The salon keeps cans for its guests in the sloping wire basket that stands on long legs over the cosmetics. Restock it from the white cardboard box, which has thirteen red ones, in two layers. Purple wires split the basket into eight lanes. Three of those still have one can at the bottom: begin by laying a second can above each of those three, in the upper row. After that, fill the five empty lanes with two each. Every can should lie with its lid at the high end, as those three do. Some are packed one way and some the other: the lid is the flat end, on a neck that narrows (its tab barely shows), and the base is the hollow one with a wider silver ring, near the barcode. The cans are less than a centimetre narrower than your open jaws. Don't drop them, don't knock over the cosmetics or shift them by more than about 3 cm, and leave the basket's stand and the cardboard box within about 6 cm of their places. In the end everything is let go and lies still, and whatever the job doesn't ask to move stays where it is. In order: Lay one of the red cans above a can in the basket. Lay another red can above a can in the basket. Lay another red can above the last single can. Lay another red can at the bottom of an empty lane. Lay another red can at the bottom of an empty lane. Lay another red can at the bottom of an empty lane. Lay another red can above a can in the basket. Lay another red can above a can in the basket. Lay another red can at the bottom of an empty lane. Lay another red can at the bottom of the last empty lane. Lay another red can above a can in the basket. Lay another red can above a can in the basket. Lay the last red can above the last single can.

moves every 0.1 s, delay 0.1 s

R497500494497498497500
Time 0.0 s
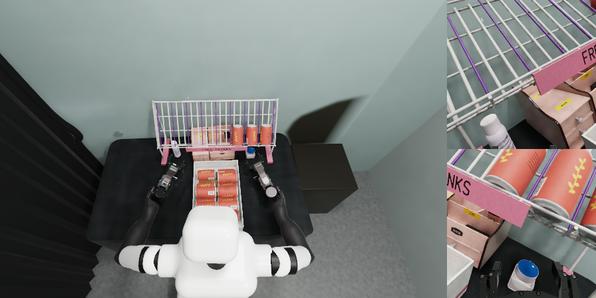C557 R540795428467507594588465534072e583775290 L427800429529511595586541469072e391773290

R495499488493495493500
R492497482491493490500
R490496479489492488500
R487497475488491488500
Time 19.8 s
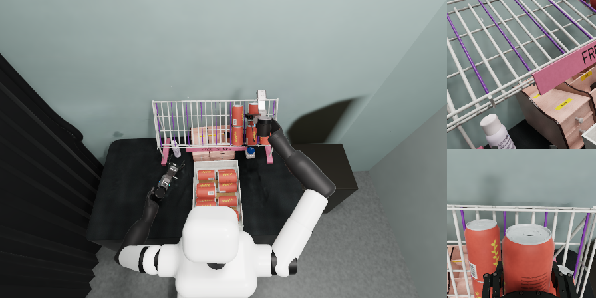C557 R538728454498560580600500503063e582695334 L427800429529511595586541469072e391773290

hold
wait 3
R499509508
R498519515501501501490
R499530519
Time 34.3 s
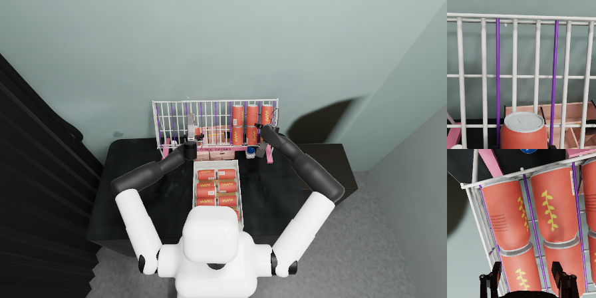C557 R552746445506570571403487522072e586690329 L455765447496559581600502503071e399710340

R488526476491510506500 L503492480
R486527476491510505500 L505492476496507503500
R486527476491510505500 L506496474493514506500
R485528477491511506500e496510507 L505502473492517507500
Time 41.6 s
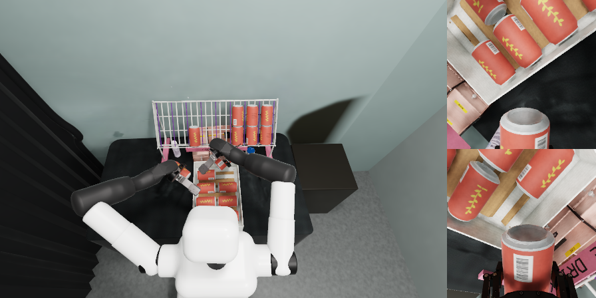C557 R497781413510594532433483572063e549692344 L435780397500589546434535433063e382687317

R485473509512485492490 L476472530510513510490e489508489
R484473512511485492490 L478472531510513510490e488513492
R482473515511484492490 L482475531509512510490
R482474517512485492490 L483475530509512511490
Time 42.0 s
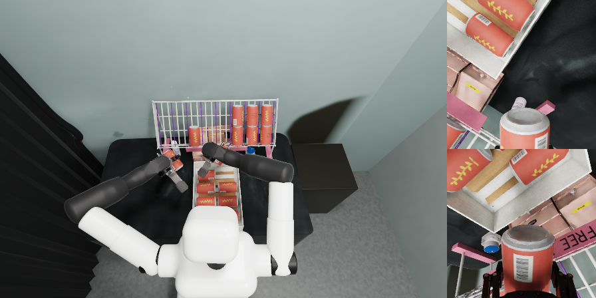C557 R491770418512585551415483549063e544685341 L426769410498581559416531455063e378689313

R481475518512485492490e492497498 L484474531509513512490e496508500
R481475518511485492490e495500500 L484474530509512513490e495511501
R481478517510485493490 L485477528509511512490
R481478518511485493490 L487478527509512512490
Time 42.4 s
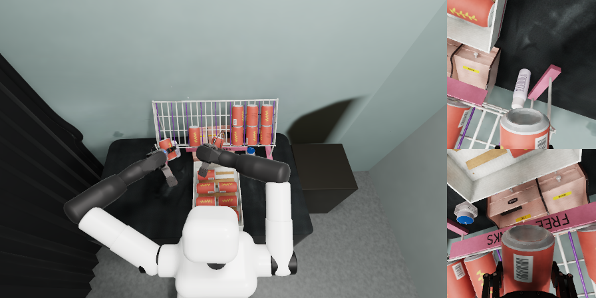C557 R485763424510576564405487529063e541683340 L420761420496573568406519474063e377691313

R484478518511485493490 L487479526509511512490
R485478518511485493490e502501501 L488479524509511511490e498507501
R488481515511487493490e506504503 L491483519507509510490e496509500
R489487510509488495490 L492487516506507507490
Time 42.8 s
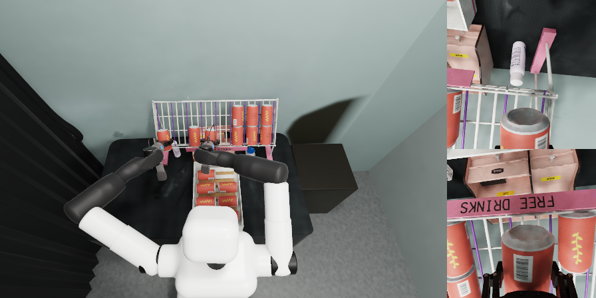C557 R478754432501564577400497504063e540682340 L415753431496563578400503493063e377692313

R494493505505493497490 L497491509503504504490
R500495502 L497494504
R501495502 L499496502
R500495502 L500495502
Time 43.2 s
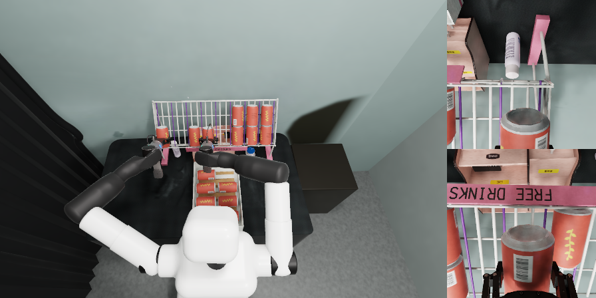C557 R476754432498561579400500497063e540683340 L414752433497561579400499497063e377693313

R500495502 L500495502
R500495502 L500495502
R500496502 L500496501
R500497502 L500497501
R500498501
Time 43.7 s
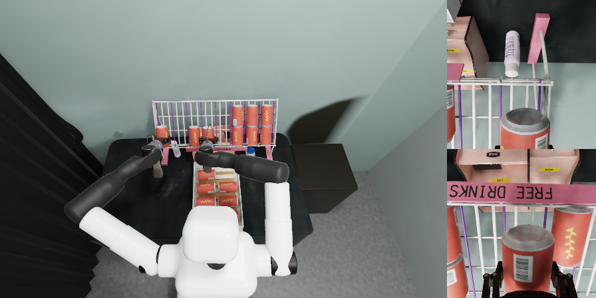C557 R476753433498561580400500497063e540682340 L414751433497561579400499497063e377693313

hold
hold
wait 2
R500509509 L501511507
R500518517500501501490 L502522513501501500490
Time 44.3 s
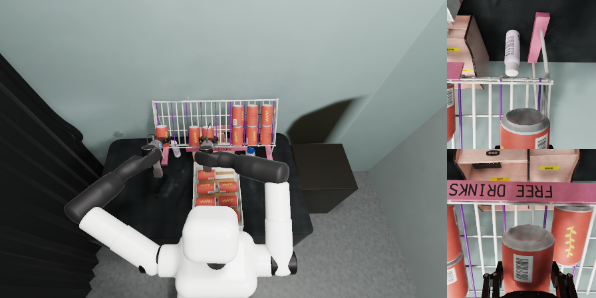C557 R476753435498560580400500497063e540685341 L415751435497560580400500497063e378693315

R500528520 L501531517
R499531521e495535513 L498534519
R499523516e499531511 L498525515e506514516
R499521510 L498519511e504513512
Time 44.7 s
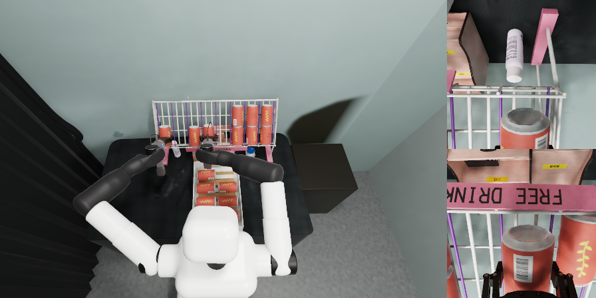C557 R476763443498560580400500498063e537693344 L415762442498559580400499498063e381696321

R499517511 L499517511
R498513507499500500514 L500513508500500500514
R499509502499500500510 L500508504500500500510
R498505500499500500508e503509503 L500504501500500500508
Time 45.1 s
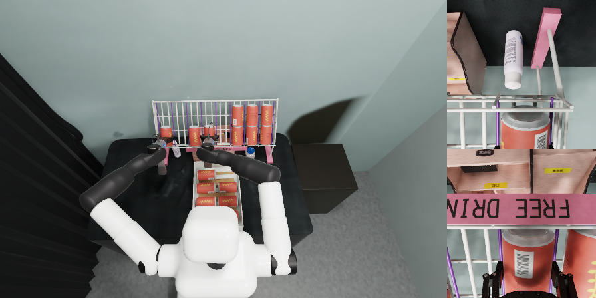C557 R476766446498560580400499499067e536698346 L415765445498559581400500498067e382699324

R498506498e504509503 L499506499
R500500488 L500499490
R501492480 L501492480
R502493476497502502500 L505494473497497498500
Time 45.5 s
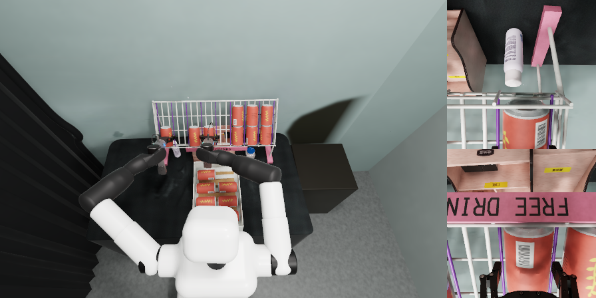C557 R476764443499560580400499499072e539699346 L415763443498559581400500497071e381698322

R505499476495505504500 L508500470496494496500
R508504476493507506500e516503502 L513506466495492494500
R508507476491509507500e515506502 L514509465494490492500
R504509484493506505500 L511508478496494495500
